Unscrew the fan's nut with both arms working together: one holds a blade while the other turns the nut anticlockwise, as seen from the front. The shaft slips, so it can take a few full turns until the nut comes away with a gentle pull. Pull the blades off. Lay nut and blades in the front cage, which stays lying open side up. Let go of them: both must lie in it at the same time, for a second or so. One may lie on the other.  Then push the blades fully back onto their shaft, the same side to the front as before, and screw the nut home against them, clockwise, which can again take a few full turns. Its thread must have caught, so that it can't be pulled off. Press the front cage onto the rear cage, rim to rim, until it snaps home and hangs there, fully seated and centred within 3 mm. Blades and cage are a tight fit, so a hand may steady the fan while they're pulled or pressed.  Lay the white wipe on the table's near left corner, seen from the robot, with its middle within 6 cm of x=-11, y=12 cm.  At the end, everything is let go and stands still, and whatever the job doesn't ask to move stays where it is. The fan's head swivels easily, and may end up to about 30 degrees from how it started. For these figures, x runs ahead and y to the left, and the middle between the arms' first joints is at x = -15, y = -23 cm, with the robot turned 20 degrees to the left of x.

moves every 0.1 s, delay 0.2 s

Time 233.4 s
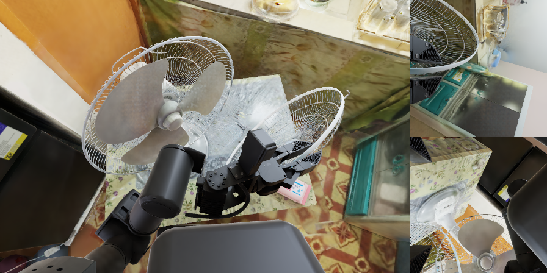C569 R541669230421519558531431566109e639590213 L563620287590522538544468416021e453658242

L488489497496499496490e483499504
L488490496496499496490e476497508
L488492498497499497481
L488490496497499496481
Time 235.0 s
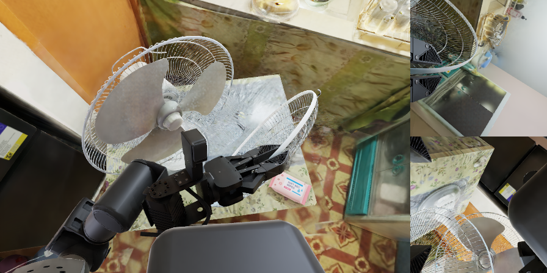C569 R541668232422519559531429563109e639590213 L542611283590513542542445428018e427656235

R495495509503501501500 L487494497497500496490
R494494510503501501500 L485495498497499496490
R494494511504502500500 L486495497497500496490
R494494510504502500500 L486495498497500496490
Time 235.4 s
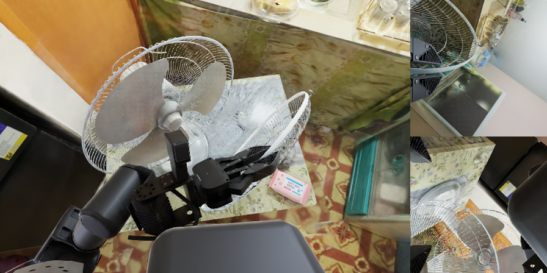C569 R540666235423517561531426560109e639590213 L537610282590511542540440431018e422655230

R494493510503501501500 L486494499497499495490
R495494510503501501500 L486495497497499495490e491499479
R495495510504502501500 L486495497497499496490
R494493512504502501500 L486495498497500497490
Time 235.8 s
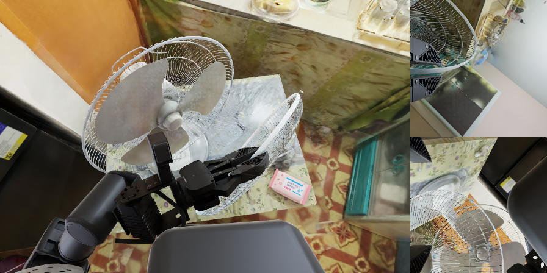C569 R538665237423515563532424557109e639591213 L532609282590508543537436433018e418654224

R493491514504502501500 L486495499497501496490
R493491514504502500500 L486495500497501496490
R493492514505502500500 L485495500496500497490e494496486
R493491514505502501500 L485494499497500497490e495497486
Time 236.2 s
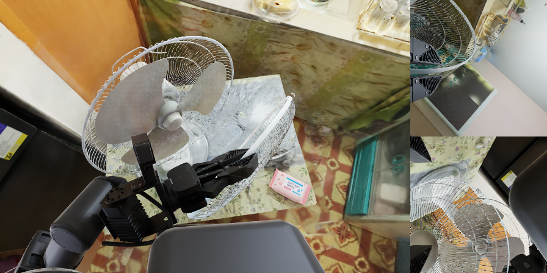C569 R536662242425512566533421552109e639592213 L526608281591506542534431436017e413651217

R493491514504502501500 L486494500498500496490
R493491514504502501500 L486495500497501496490
R494492512504502501500 L488497500497501497490
R494493512504502501500 L490496503497501499490
